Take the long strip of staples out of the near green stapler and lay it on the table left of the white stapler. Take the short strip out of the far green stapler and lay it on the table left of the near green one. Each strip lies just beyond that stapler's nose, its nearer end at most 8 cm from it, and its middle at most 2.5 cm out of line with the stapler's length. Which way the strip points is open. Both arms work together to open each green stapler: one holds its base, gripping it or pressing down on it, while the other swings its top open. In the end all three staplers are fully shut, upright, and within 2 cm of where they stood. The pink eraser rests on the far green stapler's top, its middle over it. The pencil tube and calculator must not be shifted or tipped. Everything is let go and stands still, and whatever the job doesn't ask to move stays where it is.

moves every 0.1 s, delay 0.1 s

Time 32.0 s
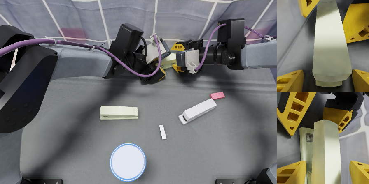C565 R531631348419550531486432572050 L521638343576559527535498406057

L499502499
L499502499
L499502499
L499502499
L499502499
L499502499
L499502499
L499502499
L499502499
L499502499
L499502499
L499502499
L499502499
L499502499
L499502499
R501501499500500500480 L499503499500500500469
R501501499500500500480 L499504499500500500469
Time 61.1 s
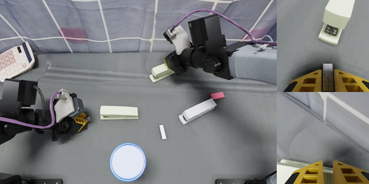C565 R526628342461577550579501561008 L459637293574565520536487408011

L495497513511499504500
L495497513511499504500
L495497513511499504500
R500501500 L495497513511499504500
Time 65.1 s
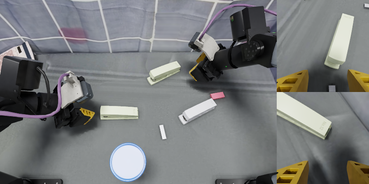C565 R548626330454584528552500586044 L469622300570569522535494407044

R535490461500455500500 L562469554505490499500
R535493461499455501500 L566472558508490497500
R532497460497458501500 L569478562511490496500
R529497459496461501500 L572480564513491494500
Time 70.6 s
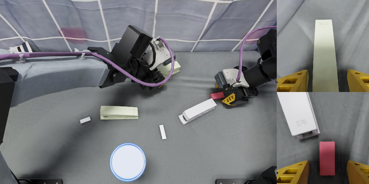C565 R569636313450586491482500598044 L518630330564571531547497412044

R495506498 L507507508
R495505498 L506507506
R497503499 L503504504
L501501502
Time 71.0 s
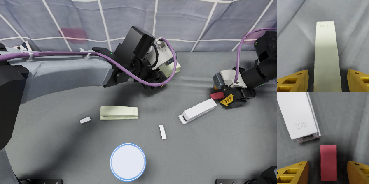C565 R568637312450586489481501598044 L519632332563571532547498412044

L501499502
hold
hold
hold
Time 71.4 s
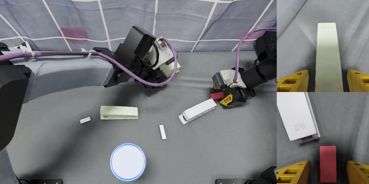C565 R568637312450586489482501598044 L520632333563570533547498412044

hold
hold
R500500500500500500471 L499501499500500500477
R500500500500500500471 L500501499500500500477
R500500500500500500484 L500501499500500500487
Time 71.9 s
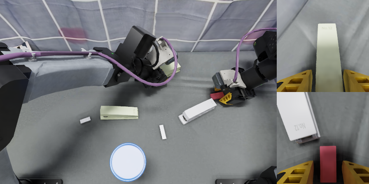C565 R568637312450586489482501598025 L520632333563570533547498412031

L499501499499500500495
L499501499499500500495
L499501499500500500495
R500500500500500500506 L499501499500500500505
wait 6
R500493500 L501501502500501500500
R500485500 L503501504
R497468502500501500500 L507500512500504500500
R494450504500503500500 L512499519500506500500
R480444516499512501500 L516499524499508500500
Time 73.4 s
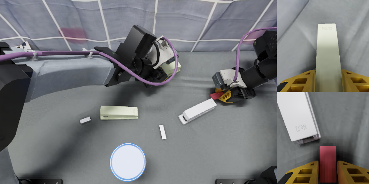C565 R567636312450586489482503598019 L522632334564570533547499412027

R467444524499520502500 L513500524498509501500
R460457526498525503500 L508500521498509502500
R460468527496527503500 L506501518498508502500
R472475527499524502500 L503501511498507503500
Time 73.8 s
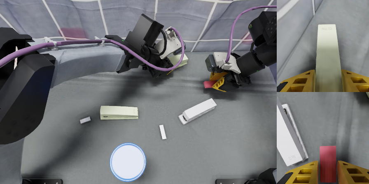C565 R557625317448585493496506600019 L527632342567569530542499409027

R481476530503520502500 L502501506497506502500
R491478526506514502500 L499501502497505502500
R496478522508509501500 L497501500497504502500
R498478519509505501500 L497501499498504502500
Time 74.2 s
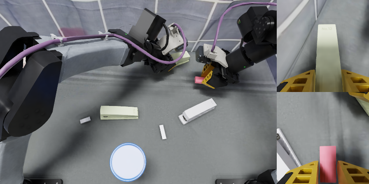C565 R552624320448585496514513598019 L529632345567569527539499408027

R498478517510502501500 L497501499497503502500
R498479516510501501500 L497501499497503502500
R498479516511500501500 L497501499497503502500
R499480514510500501500 L496502499498502501500
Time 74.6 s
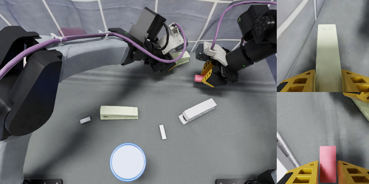C565 R551623321447585498517512598019 L529632345567569526537499407027

R499486509507500501500 L497502498
R499494504503500500500 L498502499
L498502499
R500502500 L498502499
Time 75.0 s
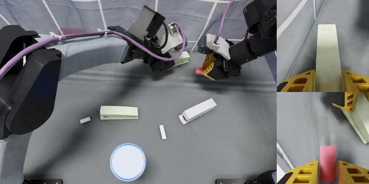C565 R551619325447585505517505599019 L529632345567570525536498407027

R501502500 L499502499
R501502500 L499502499
R501502500 L499502499
R501502500 L499502499
R501502500 L499502499
R501502500 L499502499
R501503499 L499501499
R501503499 L499501499
R501503499 L499502499
R501503499 L499501499
R501503499 L499501499
R501503499 L499502499
R501503499 L499502499
R501503499 L499502499
R501503499 L499501499499500501519
R501502499 L499501499499500501519
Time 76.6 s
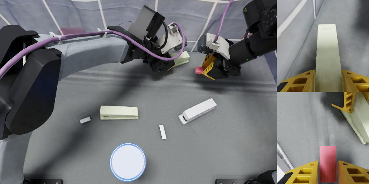C565 R551619325447585505516504599019 L529632345567570524536498407030

R501502499 L500500501500500500512
L503496504
L504494505503500498500
L504495505503500498500
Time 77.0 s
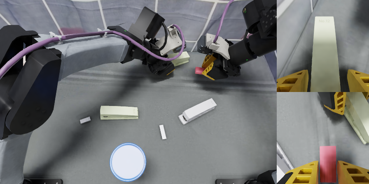C565 R551619325447585505517505599019 L527633343565572522536496407045

L500487504503500498500
L496478502503500498500
L479463497502499499500
L462447491502498500500
R494500503499504501500 L440440482501496501500
R488499508499507501500 L429438478502496501500
R473496519498516502500 L424448474501496502500
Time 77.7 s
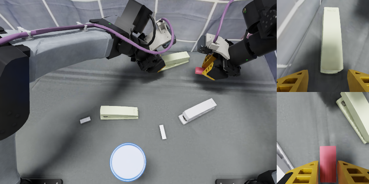C565 R551619325447585505518506598019 L515625342563574525541496409045

R459494530498524503500 L424461471499497504500
R451491539499530503500 L424470467497497505500
R450488546500534504500 L425473464496498506500
R457490548502534504500 L424472462496498506500
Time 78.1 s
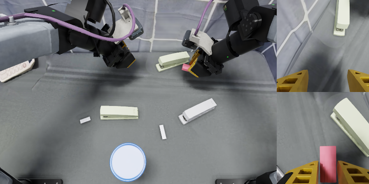C565 R539619329449585509535512593019 L490612338558576530549498413045

R464494545503531504500 L425471461497499505500
R476502536503524504500 L431475461496499505500
R485508530504517503500 L439479461496500504500
R491506524506511503500 L458487465495502503500
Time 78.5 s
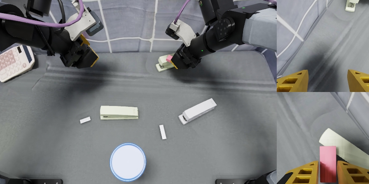C565 R529622336452586519557514581019 L466603333551579534556500417045

R494505518506507502500 L472493468495504502500
R494502513506504502500 L488497473496505501500
R495502508505502502500 L497497478497505500500
R495502506504501501500 L501495481498504499500
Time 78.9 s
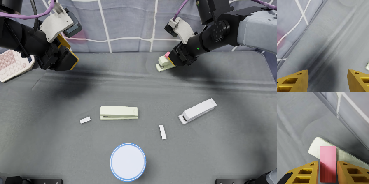C565 R528623340453585524563514577019 L456601329548582532557499418045

R495502505504500501500 L501494483499504499500
R495501505504500501500 L502493485500503498500
R495501505504500501500 L502493486500503498500
R496501504503500501500 L502494488
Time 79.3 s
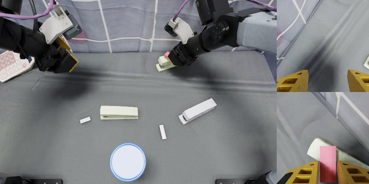C565 R528623341452584525563513577019 L456601327548582531556498417045

R497500503 L501498491
R499500502 L500502495
L500503497
hold
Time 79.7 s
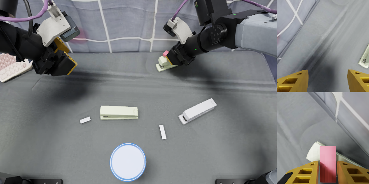C565 R527624342452583527563512577019 L456600324550581530554497416045

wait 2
R500501499
R499503499
R499505499
R499507499
R499507500
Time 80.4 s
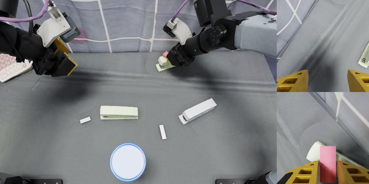C565 R527625342452583527563512577019 L456600324550581529554497416045

R499506501
R500504501
R500504500
R500504499
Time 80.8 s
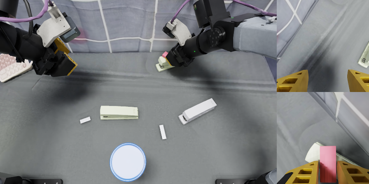C565 R526625342451583528563511577019 L456600324550581529554497416045

R500504499
R500504498
R501504498
R501503498
R501503498
R501503498
R501503498
R501503498
R500503498
R500503498
R501503498
R501503498
R501503498
R500503498499500499525
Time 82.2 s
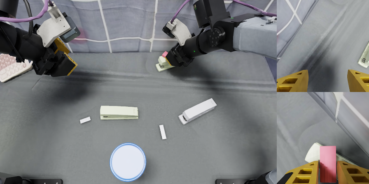C565 R526625342451583528563511577019 L456600324550581529554497416045

R501503498499500499525
R500500500500500499516
hold
hold
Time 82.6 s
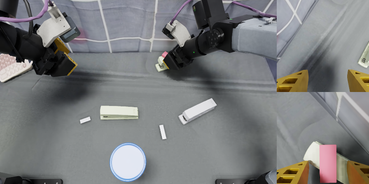C565 R526626342452583527563511577043 L456600324550581529554497416045

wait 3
R501491499
R501483499
R505463498
R509444496
R522430492
R535419489505500502500
R543419486507500503500
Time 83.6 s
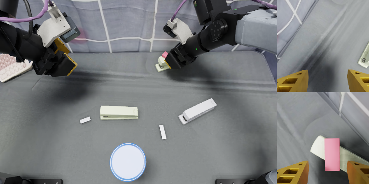C565 R529621339454586522563515576043 L456600324550581529554497416045

R544424485507499503500
R531439487506497503500
R518451487505496503500
R508460490505495504500
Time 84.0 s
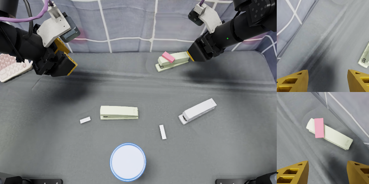C565 R542608336455586524566513574043 L456600324550581529554497416045

R503463494506496504500
R501462498508497504500
R501461501509498504500
R501461502510498504500
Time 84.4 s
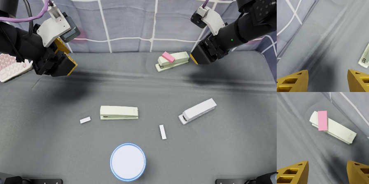C565 R543608333455587520565516575043 L456600324550581529554497416045

R501460502510498504500
R500464502509498504500
R500475501506499503500
R499491499
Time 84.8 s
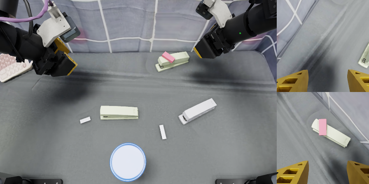C565 R543598334452583528563511577043 L456600324550581529554497416045

R500502499
R500505499
R501505500
R500505501
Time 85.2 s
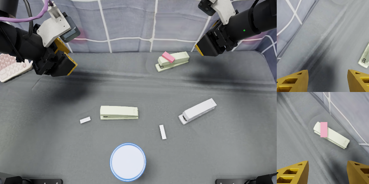C565 R543597334451583527563511577043 L456600324550581529554497416045

R500504501
R500504501
R500504501
R500504501
R500504501
R501504501
R500504501
R500504501
R500504501
R501503501
hold
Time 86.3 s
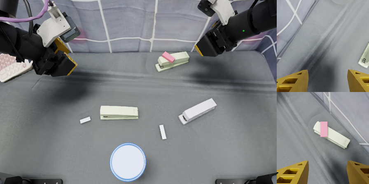C565 R543598334451583527563512577043 L456600324550581529554497416045

hold
hold
hold
hold
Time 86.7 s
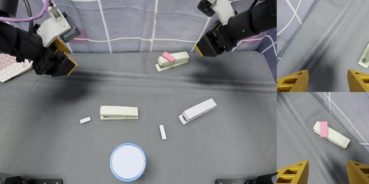C565 R543598334451583527563512577043 L456600324550581529554497416045

hold
hold
hold
hold
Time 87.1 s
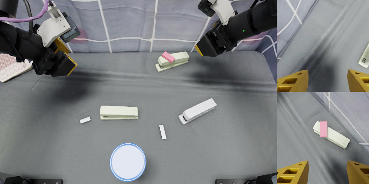C565 R543598334452583527563512577043 L456600324550581529554497416045

hold
hold
hold
hold
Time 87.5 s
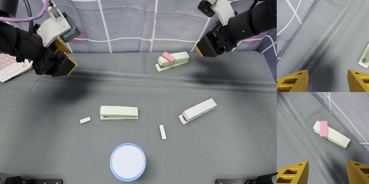C565 R543599334452583526563512577043 L456600324550581529554497416045

done
